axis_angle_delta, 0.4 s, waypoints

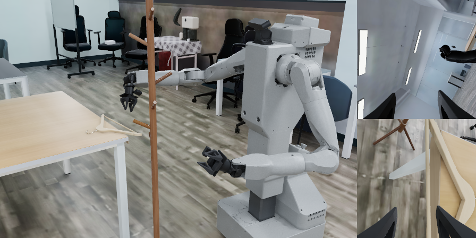R 636 -589 843, 27 58 -77, 87 19 45, 45. L 605 284 876, 88 11 47, 48 -19 -86, 48. Base. Head -14 28. Camera 1303 1444 1549, -42 -84 -34, -89 45 0

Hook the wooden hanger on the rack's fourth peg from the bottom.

right position: 0.0 0.0 0.0; rotation: 0.46 0.69 0.55 0.6; gripper: 4.4
left position: 0.0 0.0 0.0; rotation: -0.80 0.24 0.56 0.4
base: 1.7 0.6 0.6
head: 0.1 0.0
